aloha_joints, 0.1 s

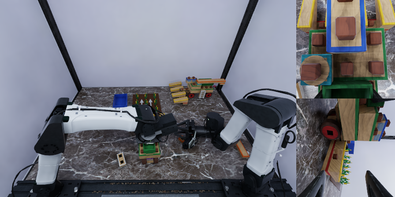R joints 27 108 19 73 -52 -100, 246 -134 82, 20 97 -16, 8 15 99, 51. L joints -77 118 101 -66 -30 -77, 187 9 121, 50 1 -86, 6 -100 2, 52. Camera -179 3 660, 76 1 -65, 0 -100 -1
[-1.353, 2.068, 1.767, -1.146, -0.520, -1.347, 0.55, 0.479, 1.876, 0.329, 1.267, -0.912, -1.752, 0.54]

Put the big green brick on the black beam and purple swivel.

[-1.351, 2.065, 1.769, -1.161, -0.521, -1.335, 0.11, 0.479, 1.876, 0.329, 1.267, -0.912, -1.752, 0.55]
